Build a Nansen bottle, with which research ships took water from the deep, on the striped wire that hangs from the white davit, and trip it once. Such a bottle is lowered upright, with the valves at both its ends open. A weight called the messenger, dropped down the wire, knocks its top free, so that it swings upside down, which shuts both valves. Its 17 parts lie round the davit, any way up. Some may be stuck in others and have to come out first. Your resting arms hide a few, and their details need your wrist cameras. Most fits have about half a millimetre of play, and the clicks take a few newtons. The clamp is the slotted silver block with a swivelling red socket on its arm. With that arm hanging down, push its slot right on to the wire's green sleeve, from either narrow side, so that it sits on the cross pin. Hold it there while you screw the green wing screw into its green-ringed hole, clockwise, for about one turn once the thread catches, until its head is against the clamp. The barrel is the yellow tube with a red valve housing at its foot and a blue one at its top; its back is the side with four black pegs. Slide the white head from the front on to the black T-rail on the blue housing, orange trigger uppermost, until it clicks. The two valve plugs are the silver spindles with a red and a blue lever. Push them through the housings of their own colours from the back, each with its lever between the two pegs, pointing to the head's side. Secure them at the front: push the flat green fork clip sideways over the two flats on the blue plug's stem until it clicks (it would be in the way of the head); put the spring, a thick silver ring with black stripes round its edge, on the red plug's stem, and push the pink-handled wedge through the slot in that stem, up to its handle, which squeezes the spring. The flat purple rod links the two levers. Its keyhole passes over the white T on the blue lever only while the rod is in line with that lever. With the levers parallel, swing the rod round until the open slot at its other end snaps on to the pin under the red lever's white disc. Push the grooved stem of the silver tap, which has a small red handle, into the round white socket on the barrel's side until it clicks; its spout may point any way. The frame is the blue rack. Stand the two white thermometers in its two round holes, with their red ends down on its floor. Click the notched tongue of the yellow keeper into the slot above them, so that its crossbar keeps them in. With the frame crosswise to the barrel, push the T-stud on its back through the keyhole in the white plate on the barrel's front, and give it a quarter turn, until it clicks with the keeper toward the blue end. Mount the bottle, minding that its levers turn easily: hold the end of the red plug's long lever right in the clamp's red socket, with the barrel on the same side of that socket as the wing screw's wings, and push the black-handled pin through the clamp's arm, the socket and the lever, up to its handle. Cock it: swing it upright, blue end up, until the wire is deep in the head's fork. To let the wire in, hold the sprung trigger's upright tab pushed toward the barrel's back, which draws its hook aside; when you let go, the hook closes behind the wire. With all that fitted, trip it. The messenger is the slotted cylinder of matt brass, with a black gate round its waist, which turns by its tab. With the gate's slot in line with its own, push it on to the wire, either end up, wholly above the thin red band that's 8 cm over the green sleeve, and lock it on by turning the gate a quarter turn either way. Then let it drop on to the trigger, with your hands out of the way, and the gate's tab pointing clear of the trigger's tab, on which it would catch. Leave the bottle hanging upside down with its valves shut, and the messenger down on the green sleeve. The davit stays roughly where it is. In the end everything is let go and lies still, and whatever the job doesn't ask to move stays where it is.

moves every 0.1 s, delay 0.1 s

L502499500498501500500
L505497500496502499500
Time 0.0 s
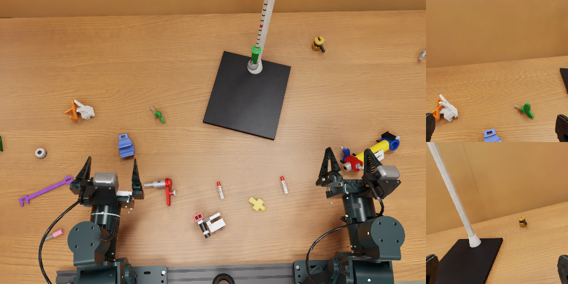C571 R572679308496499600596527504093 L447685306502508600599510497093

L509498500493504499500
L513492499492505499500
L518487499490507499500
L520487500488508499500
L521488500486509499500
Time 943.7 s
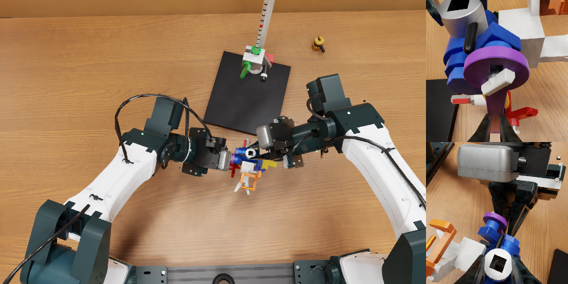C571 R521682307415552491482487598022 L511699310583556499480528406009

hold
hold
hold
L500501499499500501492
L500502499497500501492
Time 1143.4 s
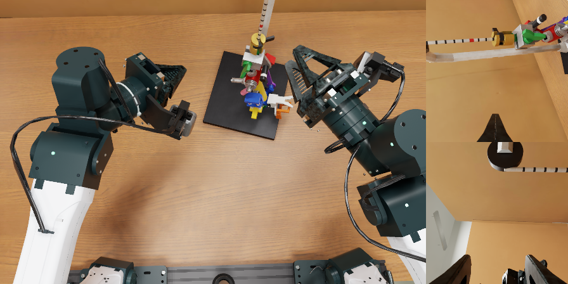C571 R530615323439492579496600507044 L490634331566536566474593475017

R521528520493512498500 L503494494502503498527
R522528521493513498500 L503495494501503498506
R522528521493513498500 L503494494501503498500
R522528521493513498500 L503494494501503498500
R521528521493513498500 L503494494502503498500
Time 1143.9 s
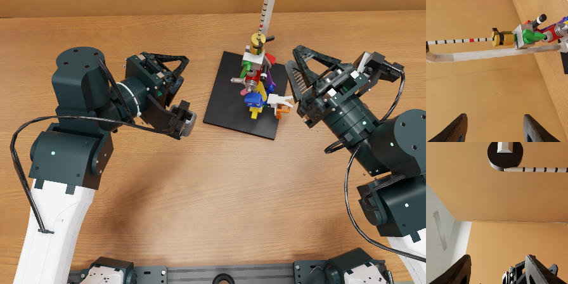C571 R530615323439492579496600507044 L490634331566536566474593475044

R521528521493513498500 L503494494502503498500
R518522518494511498500 L503495494501503498500
R518519516495511499500 L503495494501503498500
R517519516495510499500 L503494494501503498500
R516519516495510499500 L503494494501503498500
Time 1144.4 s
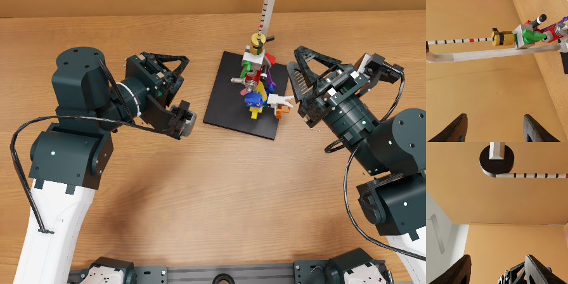C571 R532617325441493580496600505044 L490634331566536566474593475044

R516518516495510499500 L503494494502503498500
R516518515495510499500 L503494494502503498500
R516518515495510499500 L503494494501503498500
R516518515495510499500 L503495494501503498500
R516518516495510499500 L503494494501503498500
R516518515495510499500 L503494494502503498500
R513516513496509499500 L503494494502503498500
R512515512496508499500 L503495494501503498500
R511514511496507499500 L503495494501503498500
R511512511496507499500 L503494494501503498500
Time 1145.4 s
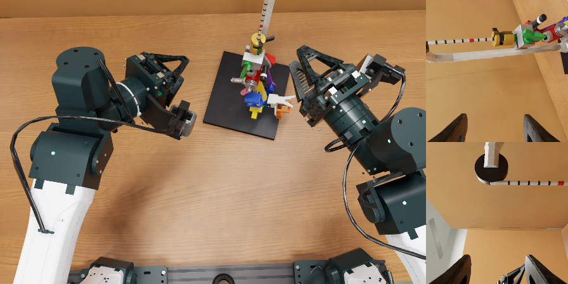C571 R533619326443495582497600504044 L490634331566536566474593475044

R511512511497507499500 L503494494501503498500
R511511511497507499500 L503494494502503498500
R511511511497507499500 L503494494502503498500
R511511511497507499500 L503495494501503498500
R511511511497507499500 L503495494501503498500
R511511511497507499500 L503494494501503498500
R508511509497506499500 L503494494501503498500
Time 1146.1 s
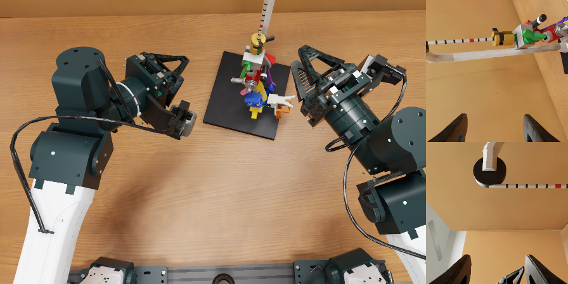C571 R534619327445496584497600503044 L490634331566536566474593475044

R505509507498504499500 L503494494502503498500
R503505504 L503494494502503498500
R502503502 L503495494501503498500
R501502502 L503494494501503498500
R501503502 L503494494501503498500
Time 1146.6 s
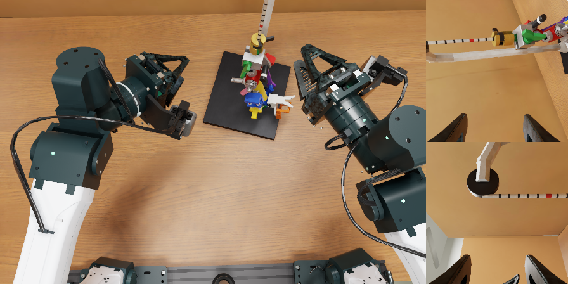C571 R535621328448497585498600502044 L490634331566536566474593475044

R501503502 L503494494502503498500
R501502502 L503494494502503498500
R501502502 L503494494501503498500
R501502501 L503495494501503498500
R501502501 L503494494502503498500
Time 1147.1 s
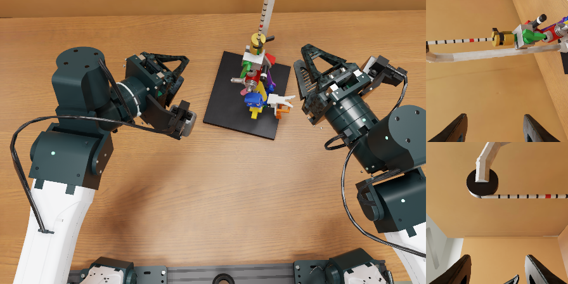C571 R536621328448497585498600502044 L490634331566536566474593475044

R500502502 L503494494501503498500
R501502501 L503495494501503498500
R500502501 L503494494502503498500
R500502501 L503494494501503498500
R500502501 L503495494501503498500
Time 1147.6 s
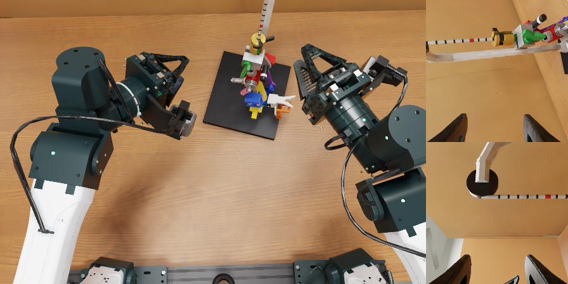C571 R536621328448497585498600502044 L490634331566536566474593475044

done
